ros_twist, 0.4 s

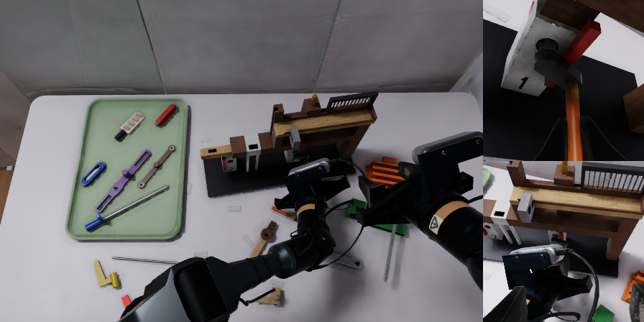R 280 -205 329, 71 24 -66, 31 -95 -1, 62. L 401 -147 60, 87 -12 -47, 14 -87 48, 7. Camera 67 12 864, 41 -1 -91, -1 -100 0

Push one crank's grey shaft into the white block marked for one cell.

right_twist: {linear: {x: 0.000, y: 0.000, z: 0.000}, angular: {x: 0.00, y: 0.00, z: 0.00}}
right_gripper: {position: 0.063}
left_twist: {linear: {x: -0.015, y: -0.007, z: -0.001}, angular: {x: -0.01, y: 0.03, z: 0.00}}
left_gripper: {position: 0.000}
